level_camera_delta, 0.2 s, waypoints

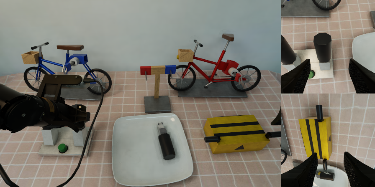R 318 364 222, -8 96 28, 3 28 -96, 45. L -193 391 296, 5 84 54, 100 0 -9, 65. Camera 541, -2 72 70, 100 2 0

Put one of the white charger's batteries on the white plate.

R500500500500500500499 L491501508498495501501
